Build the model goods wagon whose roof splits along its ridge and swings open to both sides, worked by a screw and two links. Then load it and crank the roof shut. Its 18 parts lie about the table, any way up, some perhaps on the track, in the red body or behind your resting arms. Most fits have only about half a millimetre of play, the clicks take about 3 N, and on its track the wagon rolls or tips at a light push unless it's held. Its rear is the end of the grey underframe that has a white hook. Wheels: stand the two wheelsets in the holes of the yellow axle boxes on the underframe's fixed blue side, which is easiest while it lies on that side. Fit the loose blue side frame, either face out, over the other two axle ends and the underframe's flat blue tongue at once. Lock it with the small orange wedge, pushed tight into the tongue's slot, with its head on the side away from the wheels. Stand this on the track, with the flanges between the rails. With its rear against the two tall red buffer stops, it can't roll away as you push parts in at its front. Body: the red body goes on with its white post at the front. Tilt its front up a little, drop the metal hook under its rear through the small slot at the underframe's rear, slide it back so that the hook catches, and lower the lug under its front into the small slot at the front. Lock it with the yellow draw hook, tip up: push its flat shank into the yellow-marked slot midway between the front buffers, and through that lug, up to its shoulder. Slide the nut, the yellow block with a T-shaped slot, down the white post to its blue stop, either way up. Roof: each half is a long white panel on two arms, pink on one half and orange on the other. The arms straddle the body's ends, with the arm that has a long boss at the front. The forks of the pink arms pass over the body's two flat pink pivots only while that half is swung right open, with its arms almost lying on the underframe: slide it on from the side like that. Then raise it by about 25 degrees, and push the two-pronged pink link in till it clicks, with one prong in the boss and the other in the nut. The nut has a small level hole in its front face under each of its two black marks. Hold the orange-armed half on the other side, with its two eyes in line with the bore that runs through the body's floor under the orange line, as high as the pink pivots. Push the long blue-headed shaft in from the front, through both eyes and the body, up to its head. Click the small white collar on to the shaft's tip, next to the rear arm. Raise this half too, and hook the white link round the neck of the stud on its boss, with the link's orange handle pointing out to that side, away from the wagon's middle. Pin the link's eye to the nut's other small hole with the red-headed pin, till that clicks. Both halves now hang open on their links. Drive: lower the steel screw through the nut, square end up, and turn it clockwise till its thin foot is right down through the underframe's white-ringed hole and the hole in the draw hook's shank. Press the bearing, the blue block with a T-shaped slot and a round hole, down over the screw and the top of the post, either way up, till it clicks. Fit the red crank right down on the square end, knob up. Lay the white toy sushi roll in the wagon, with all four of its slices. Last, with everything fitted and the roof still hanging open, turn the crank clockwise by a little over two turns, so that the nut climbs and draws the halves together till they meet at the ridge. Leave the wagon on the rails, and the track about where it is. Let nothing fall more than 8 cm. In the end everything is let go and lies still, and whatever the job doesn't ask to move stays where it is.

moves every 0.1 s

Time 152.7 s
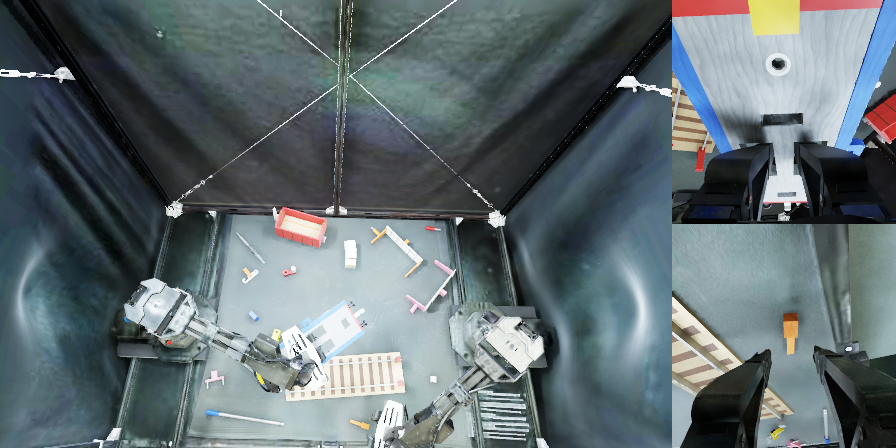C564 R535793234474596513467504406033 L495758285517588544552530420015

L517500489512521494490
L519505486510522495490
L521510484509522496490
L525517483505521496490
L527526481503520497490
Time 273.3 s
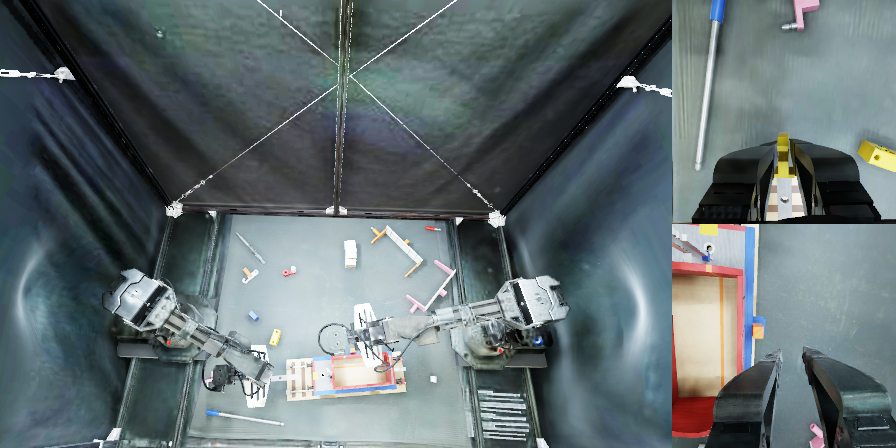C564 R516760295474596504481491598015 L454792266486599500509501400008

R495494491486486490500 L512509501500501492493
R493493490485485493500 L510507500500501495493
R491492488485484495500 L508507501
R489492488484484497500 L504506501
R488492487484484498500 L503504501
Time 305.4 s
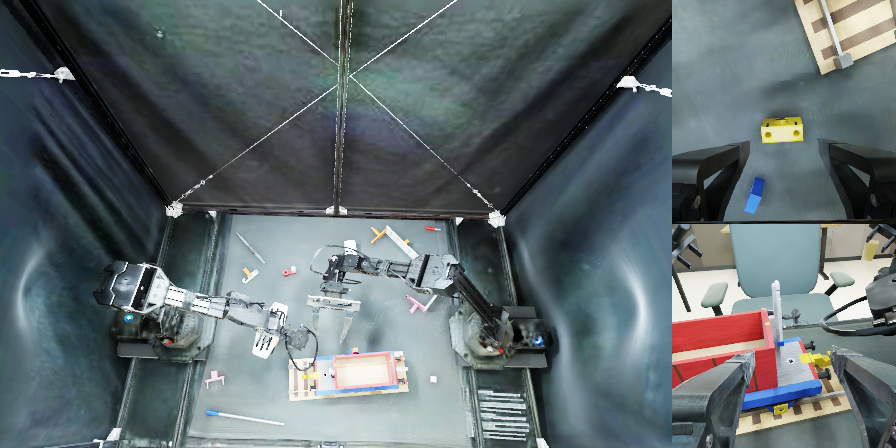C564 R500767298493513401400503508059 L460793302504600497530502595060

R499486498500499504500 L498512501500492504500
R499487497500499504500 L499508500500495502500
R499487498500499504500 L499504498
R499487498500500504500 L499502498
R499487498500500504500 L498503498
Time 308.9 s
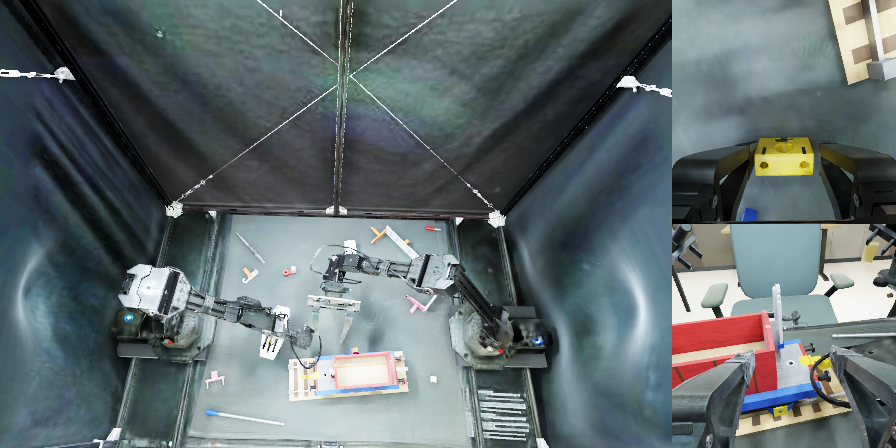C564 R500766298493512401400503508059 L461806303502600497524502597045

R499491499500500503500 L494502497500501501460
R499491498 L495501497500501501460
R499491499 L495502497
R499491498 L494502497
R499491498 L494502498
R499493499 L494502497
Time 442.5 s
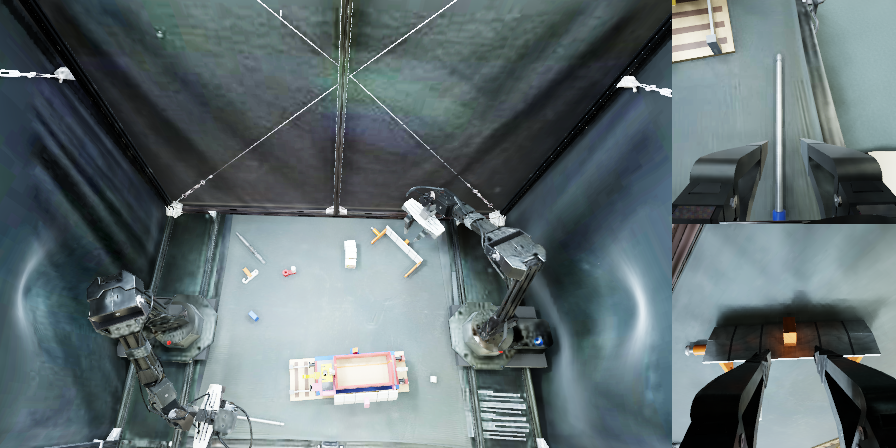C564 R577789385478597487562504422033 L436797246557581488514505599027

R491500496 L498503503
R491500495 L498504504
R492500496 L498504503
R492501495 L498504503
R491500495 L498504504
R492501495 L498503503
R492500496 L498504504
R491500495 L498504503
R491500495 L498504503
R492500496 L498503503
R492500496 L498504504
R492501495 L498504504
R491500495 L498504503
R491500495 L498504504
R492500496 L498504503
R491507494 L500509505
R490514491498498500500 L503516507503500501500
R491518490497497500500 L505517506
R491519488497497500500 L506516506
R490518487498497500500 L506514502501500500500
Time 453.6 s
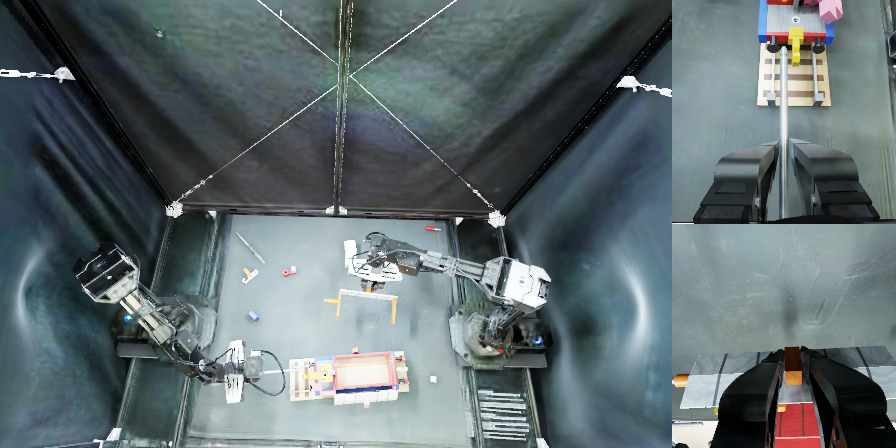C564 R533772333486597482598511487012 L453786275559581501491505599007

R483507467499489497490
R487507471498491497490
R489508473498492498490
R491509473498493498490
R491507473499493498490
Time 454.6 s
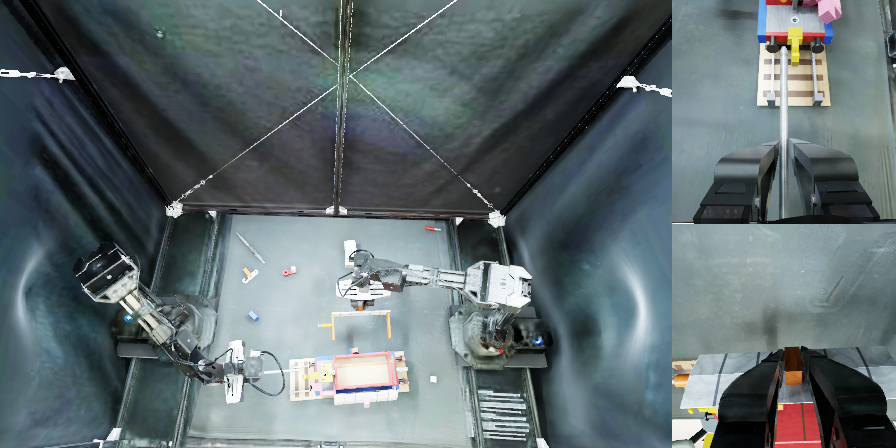C564 R527778323495598479600505500012 L452786275559581501492505600007

R494504481499495498490
R495502482499495499490
R497501484499496499490
R497500486499497500490
R497500488499497500490
R497500487499497500490
R498500487499497500490
R497499487499497500490
R498499487499497500490
R498499487499497499490
R498499487499497499490
R498500487499497499490
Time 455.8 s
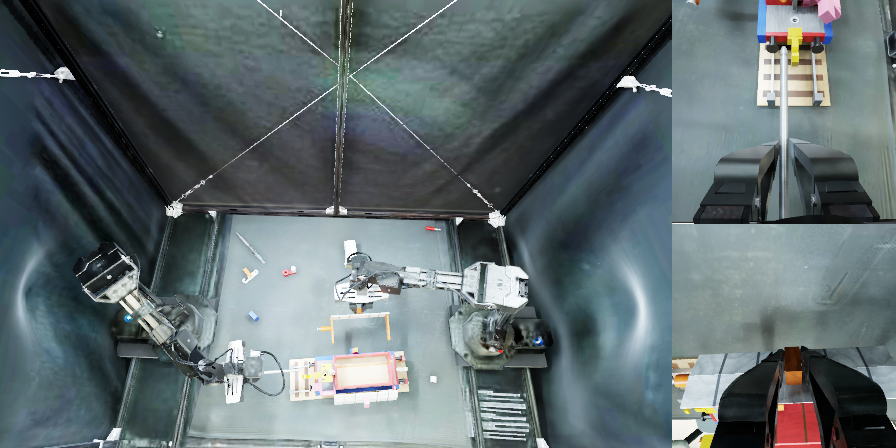C564 R526778321496598479600505502012 L452786275559581501492505600007

R497500487499497500490
R497500487499497500490
R497500487499497500490
R498502484498498499490
R497504481498498500490
R497505480498498499490
R499506478498498499490
R500507477497498498490
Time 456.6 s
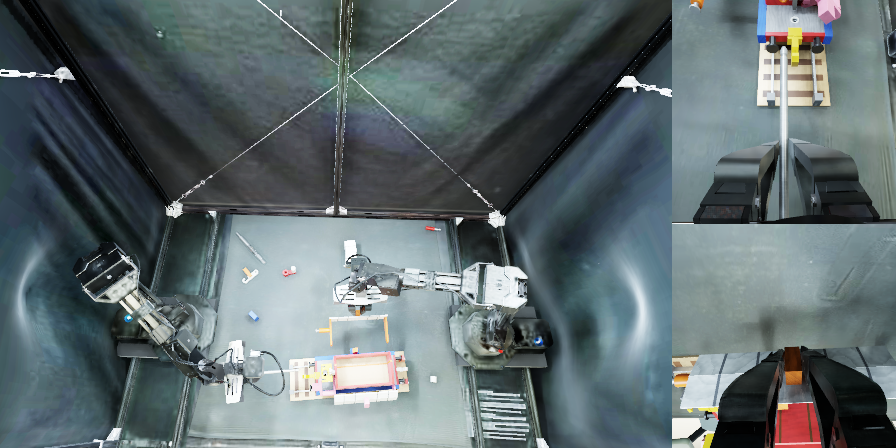C564 R525779320495598479600505500012 L452786275559581501492505600007

R500507478497498499490
R501507481498497498490
R502505483498497498490
R502504484498498498490
R502503485498498498490
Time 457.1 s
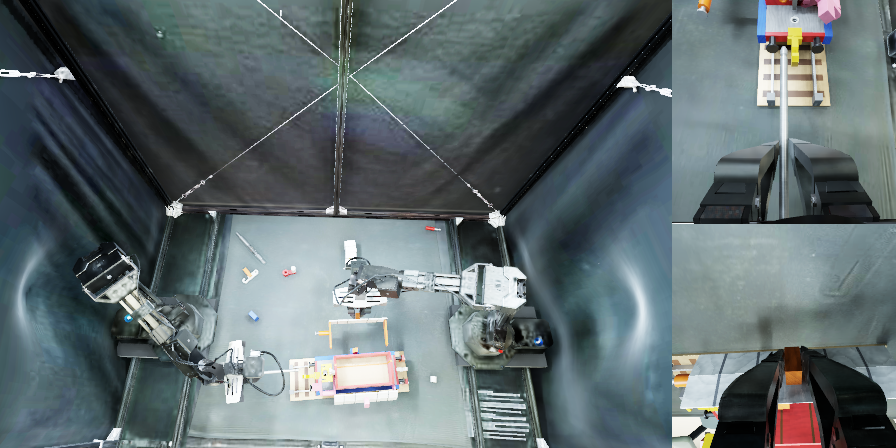C564 R525780318495597478600505500012 L452786275559581501492505600007

R501503485499497499490
R501503485499497499490
R501503485499497499490
R501502486499497499490
R502502486499497498490
R502502485498497498490
R501502486499497499490
R501502485499497499490
R501502486499497499490
R502502486499497498490
R502502485498497498490
R502502486498497498490
R501502486499497499490 L504501500
R501502487 L508502500
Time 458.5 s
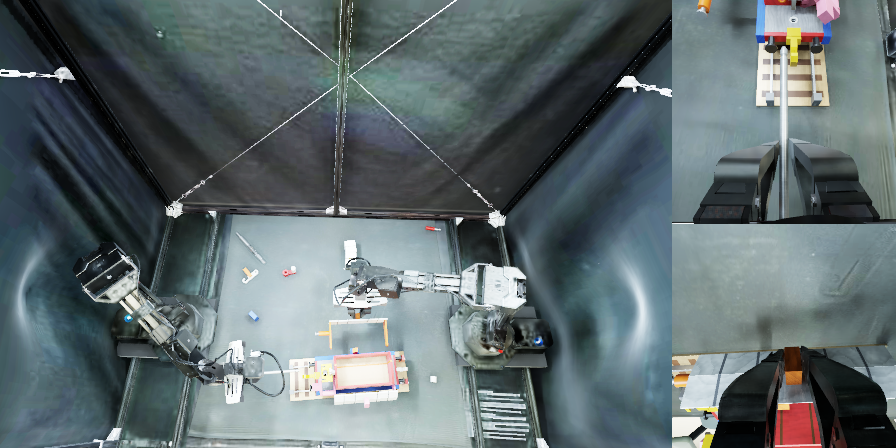C564 R525781318495597477600505500012 L453786275559581500492505600007

R502502486499497498490 L510502502
R502502486499497498490 L513501502
R501502486499497499490 L515500502
R501502486498497499490 L515499501
R501501485498497499490 L515499501
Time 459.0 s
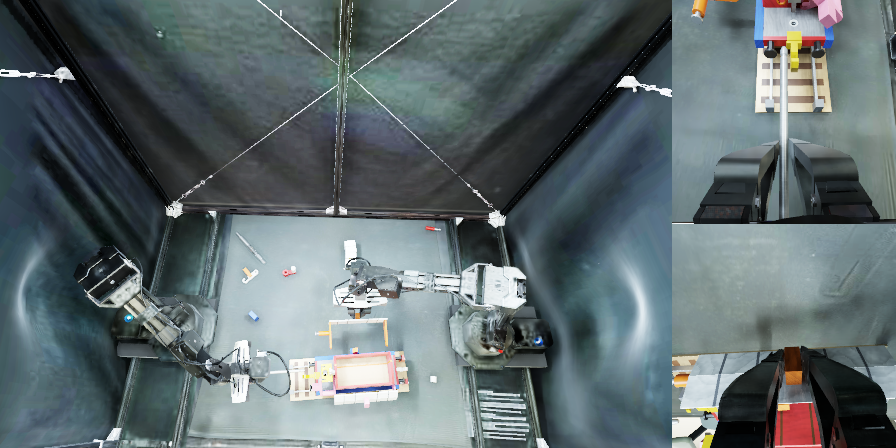C564 R525781318495597478600505500012 L456787275558581500493505600007

R501502486499498498490 L515499500
R501502486499497498490 L515499501
R501502486499497499490 L515500501
R501501486499497499490 L514500501
R501502486499497499490 L513500501
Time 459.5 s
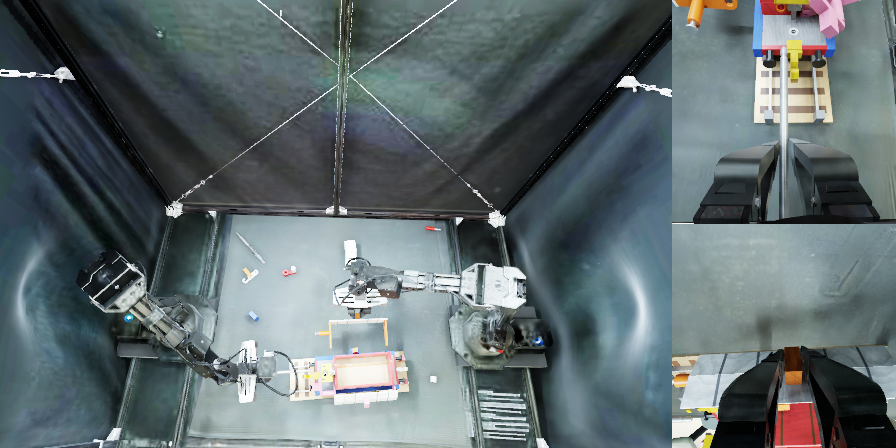C564 R525781318495597478600505500012 L461788275558581500493505600007

R501501486498497499490 L512499501
R501501486498497499490 L512498501
R501501485499497499490 L512498501
R501501487499497499490 L512498501
R501502486499497498490 L509498501
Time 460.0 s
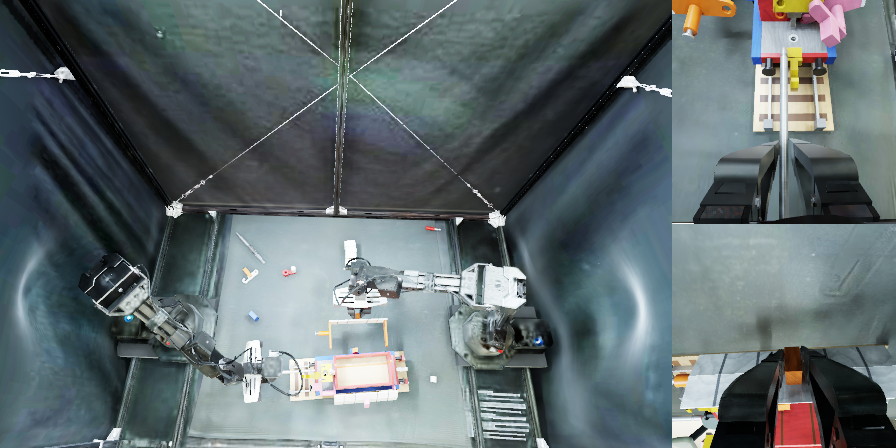C564 R525781318495597478600505499012 L463788275558581500493505600007

R501501486499497499490 L507498501
R501501486499497499490 L505498501
R501501486499497499490 L504498501
R501501485499497499490 L504498501
R501501485499497499490 L504499501
R501501485499497499490 L504498501
R501501486499497499490 L504498500
R502501486498497498490 L504498501
R501501488499497499490 L504498501
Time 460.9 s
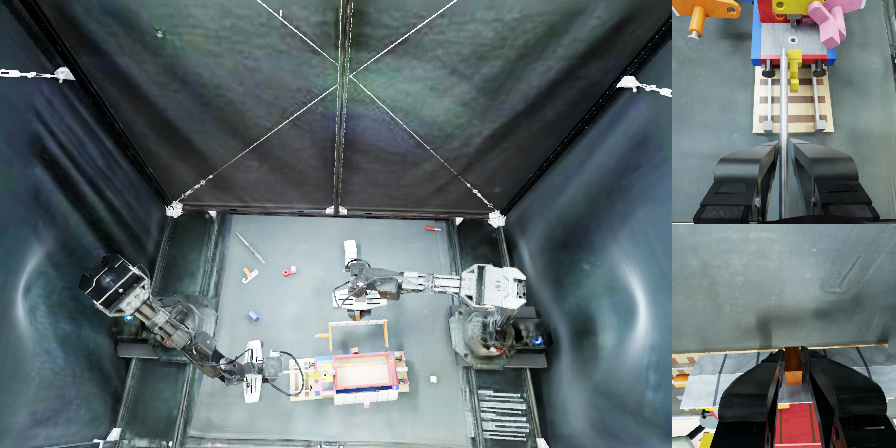C564 R525781317495597477600505501012 L464788275558581500493505600007

R501501491 L504498500
R501501491 L504498501
R501502491 L504498501
R501501492 L505498501
R501501492 L504498501
R501502492 L504498501
R501501492 L504498501
R501501491 L504498501
R501501491 L504498501
R501501492 L504499501
R501501492 L504498501
R501501492 L504498501
R501501491 L504498501
R501501492 L504498500
R501501492 L504498501
R501501491 L504498501
R501501492 L504498501
R501501491 L504498501
R501501491 L504498500
R501501492 L504498501
R501501492 L504498501
R501501492 L504498501
R501501491 L504498501
R502501492 L504498501
R500500492 L503498501
R501501491 L502499501
R501501492
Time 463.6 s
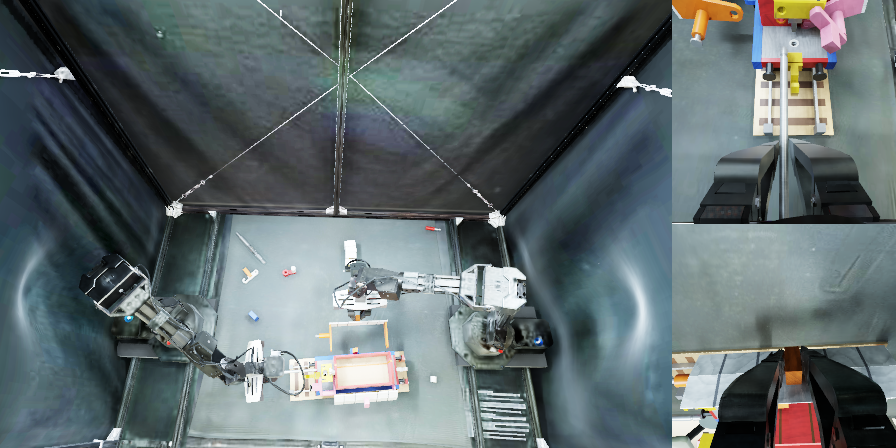C564 R525781316495597477600505501012 L465788275558581500492505600007

R501501492
R501501492
R501501492
R501501492
R501501492
R500501492
R500500493
R501501492
R501501491
R501501492
R500501492
R501501491
R501501491
R501501492
R501501491
R501501492
R501501492
R501501492
R501501492
R501501492
R501500493
R501501495
R500500497
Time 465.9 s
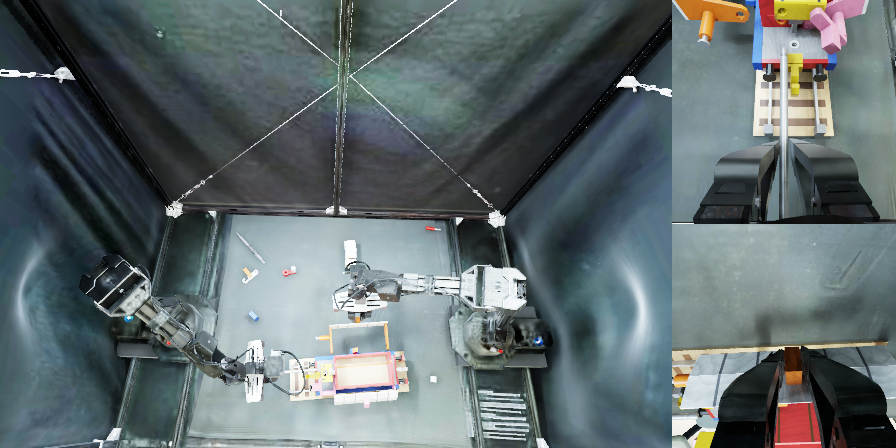C564 R525781315496597477600505502012 L465788275558581501492505600007

R500500497
R500500497
R500500497
R500500497
R500500498
R501500497
R500500498
hold
R500500498
R500500498
R500500498
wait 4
R498503498499499499490
R496506496
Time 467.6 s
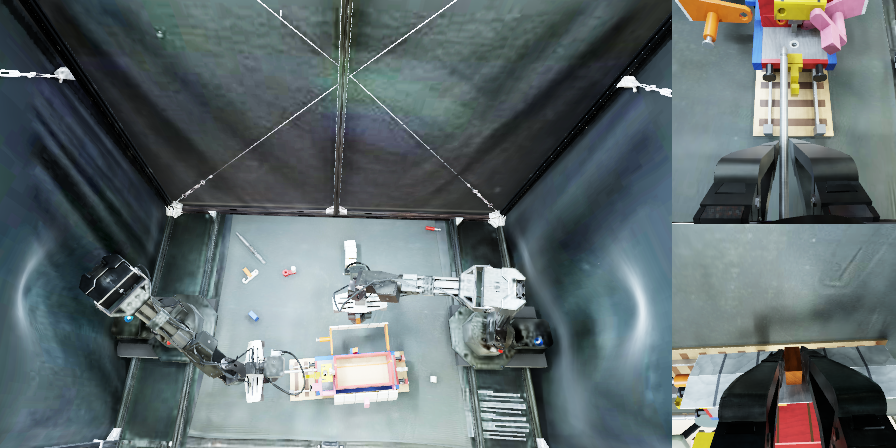C564 R525781314497597476600504502012 L465788275559581501492505600007

R494504496500497499490
R492500496501495501490
R493498497501494501490
R493497496500494501490
R497496498500496502490
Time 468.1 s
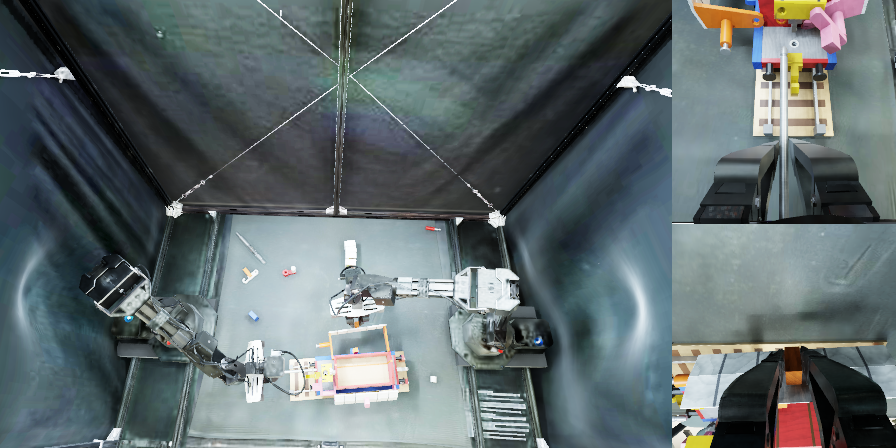C564 R524783312500597476600502509011 L465788275559581501492505600007

R500494499501498503490
R501494501
R503494502
R503495502
R503495503
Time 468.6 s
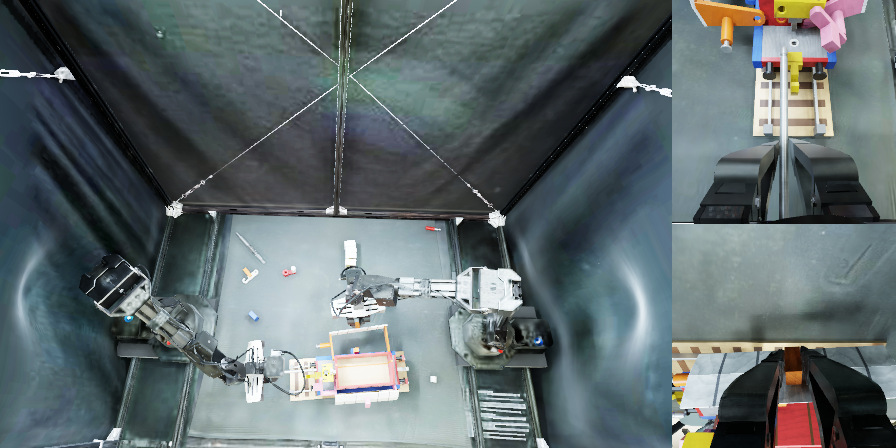C564 R524783312499597476599504509012 L465788275559581501492505600007

R503496503
R503496502
R502496502
R501498501500499500490
R501497501
R501497502
R500497502
R500497501
R500497501
R500497502
R500497502
R500498502
R499497502
R500497502
R500497502
R500497502
R499497501
R499497502
R500497501
R500498501
R500498501
R499497502
R502497500500501500490
R503496499499502500490
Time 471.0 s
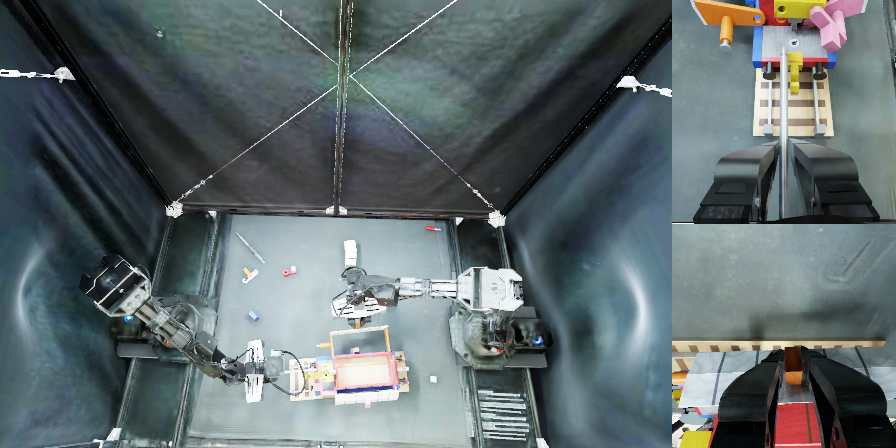C564 R525783312499597476600503509012 L465788275559581501492505600007

R504497497498503500490
R504498496498503500490
R503498495499503501490
R503498493
R503499491
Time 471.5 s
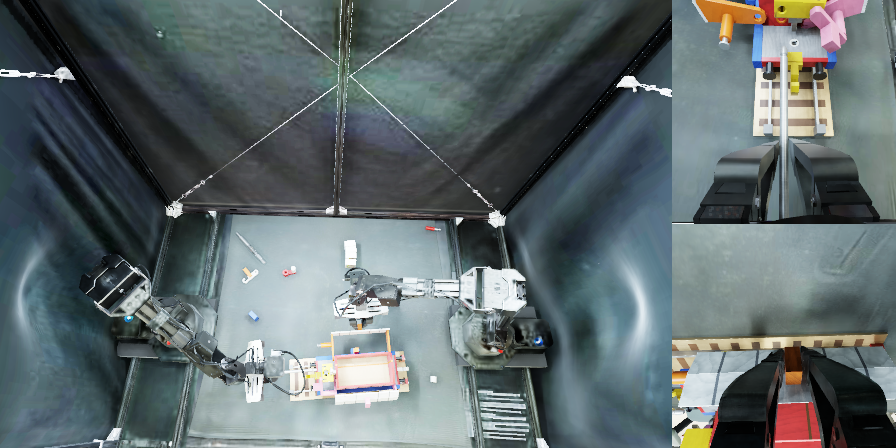C564 R526782310498597474600504505012 L465788275559581501492505600007

R502498489
R502499487
R501500487
R501499490
R501499490
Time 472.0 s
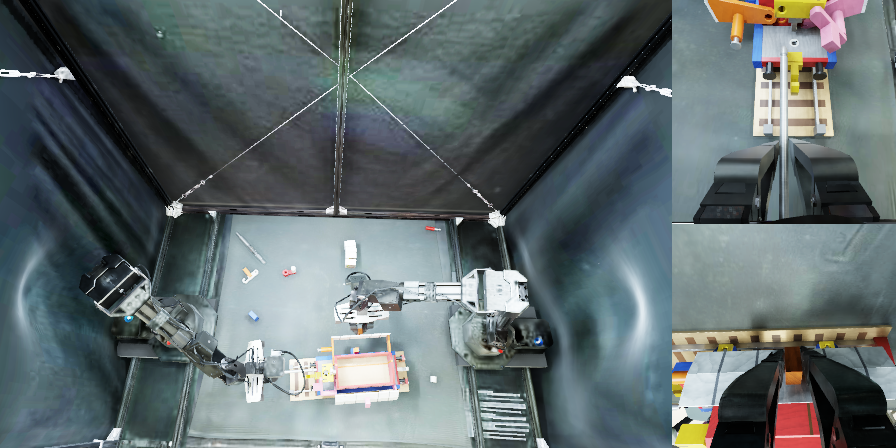C564 R526782307498597474600504505012 L465788275559581501492505600007

R501500491
R501500490
R502500490
R501499493
R501499495
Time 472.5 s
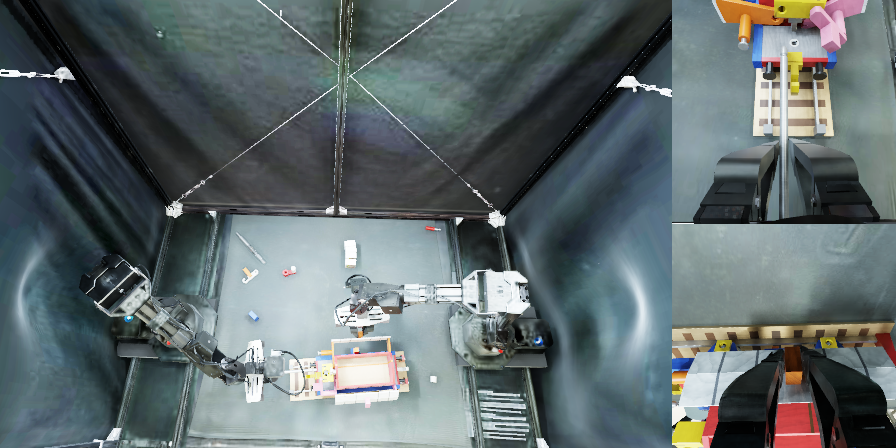C564 R527783305498597474600504505012 L465788275559581501492505600007

R501500496
R500501497
R500501498
R500500497
R501501497
R500501497
R500500497
R500500497
R501501497
R501501497
R500500498
R500500498
R500500498
R501501498
R501501497
R502504495499500499490 L502501500
R503507493 L503503500500500501494
R503506494 L504502501
R503508493 L505501501
R502507493 L504501502501500501494
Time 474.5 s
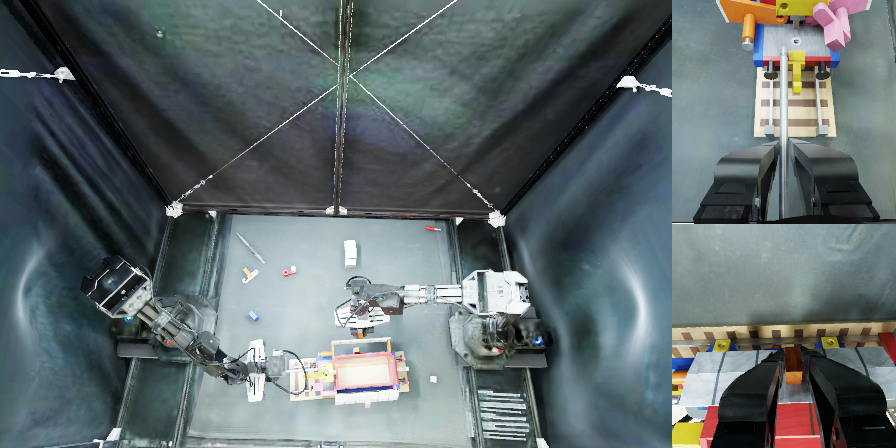C564 R527784304497596473600504504012 L465789276558582501492505600007

R503506494 L504501501
R503505495 L505502501500500501494
R501503497 L504501501
R500500498 L503499499
R500500498 L501499499
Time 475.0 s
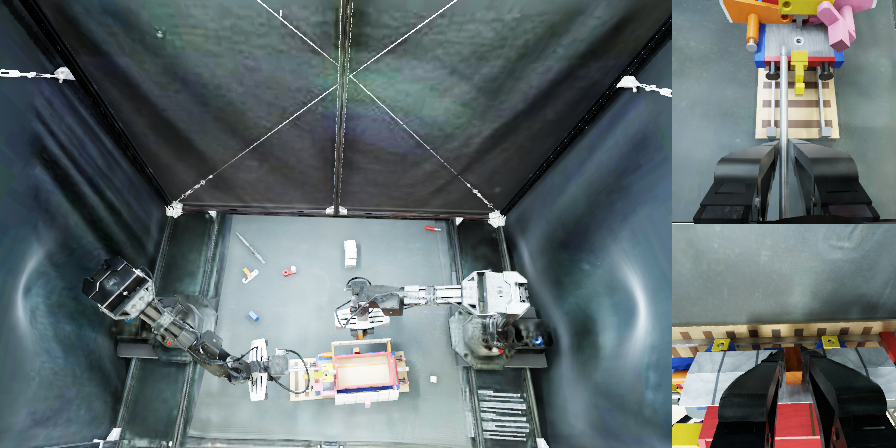C564 R527784304497596473600504504012 L466789277556583501492504600007

L500498499
R500500498
R500501498
R500501498 L501498499
R500501498 L501498499
R500501498 L501498499
R500501498 L501498499
R500501498
hold
L501498499
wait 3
L505499499
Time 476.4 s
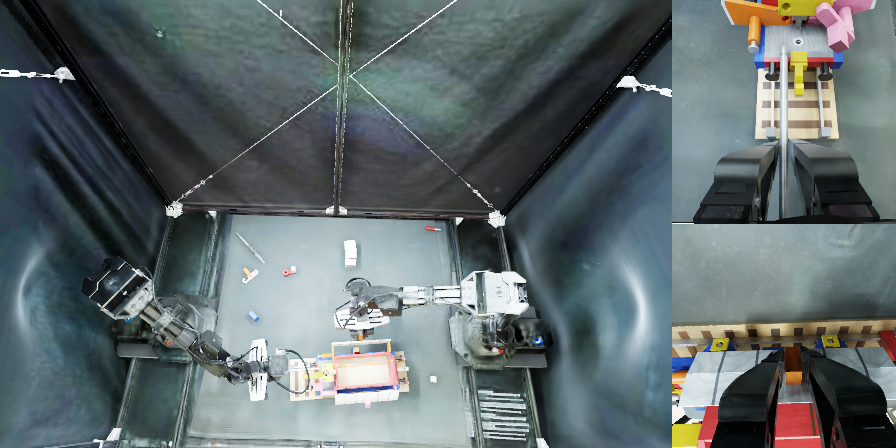C564 R527784303498596473600503505012 L467789276557582501492504600007

L509499499
L511501501
L511503503
L510504502
L510504502
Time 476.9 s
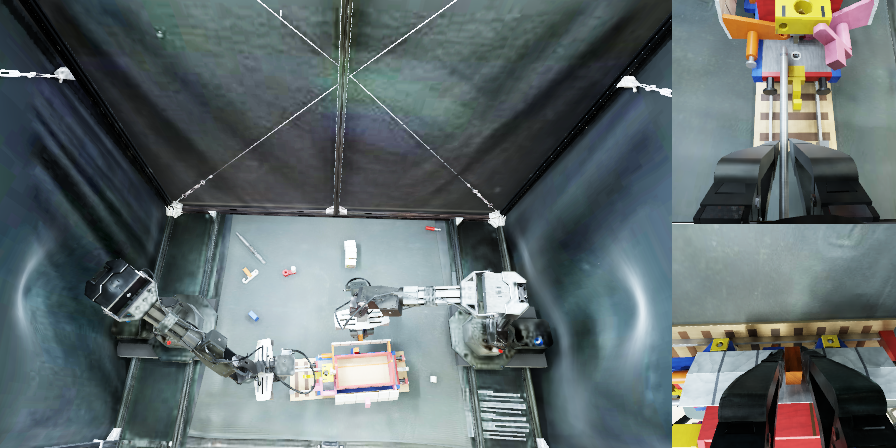C564 R527784303498596473600503505012 L471788276557582500492505600007

L509503502
L509503502
L507503502
L506503502
L507503502
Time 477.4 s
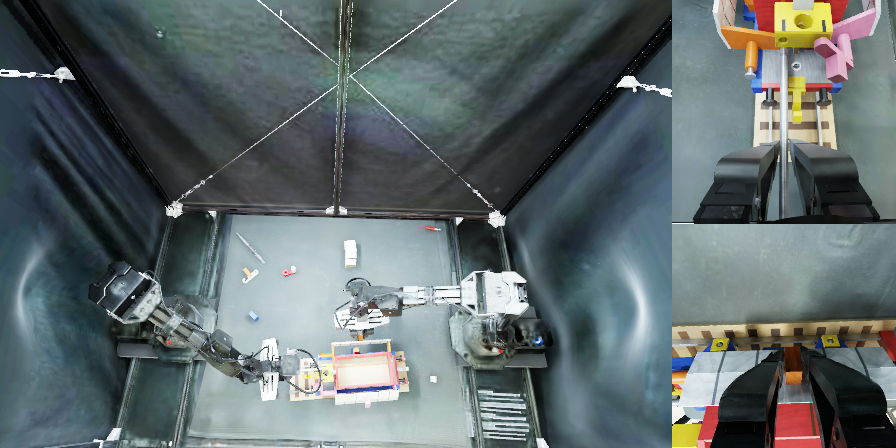C564 R527784303498596473600503505012 L474788277557582500492505600007

L506503502
L503504501
L501504501
L500503501
L499502502
L499502502
L499502502
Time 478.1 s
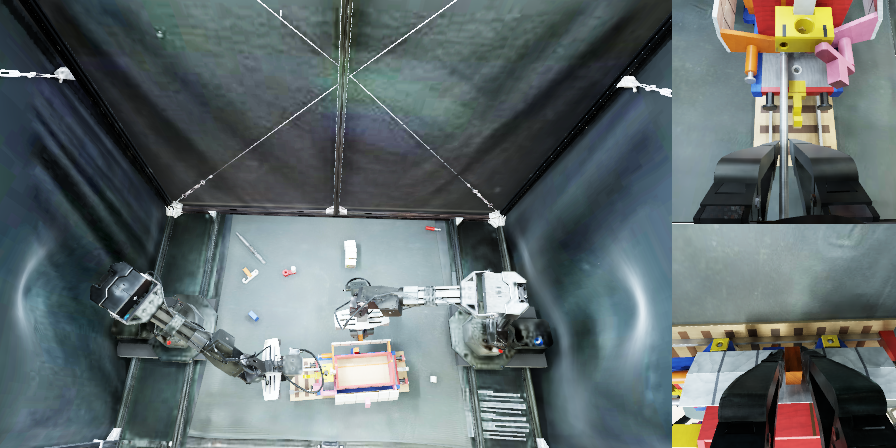C564 R527784303498596473600503505012 L475788277557582500492505600007

L499502501
L499502502
L499502502
L499502501
L499502502
L499502502
L499502501
L499503502
L499502501
L499502502
L499502501
L499502502
L498505503501499502494
L498508504
L498509505
L498509505501499502494
L497510506501499503494
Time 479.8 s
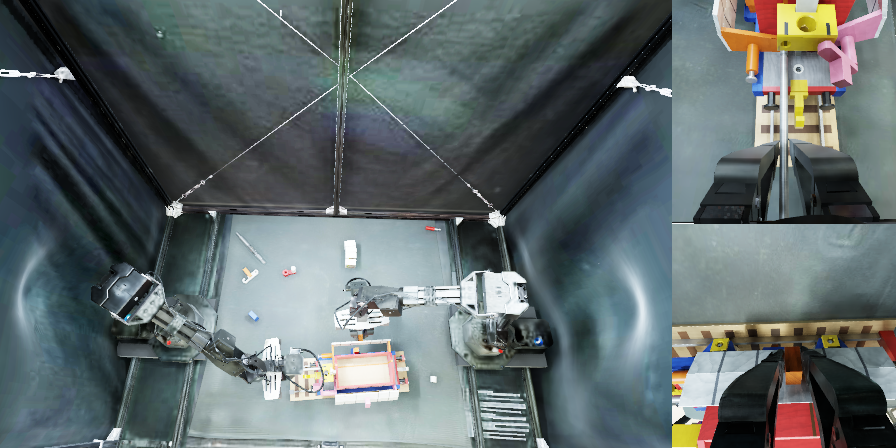C564 R527784303498596473600503505012 L476789277556583501492504600007

L497509505
L497507505
L498504501501500501494
L499500500
hold
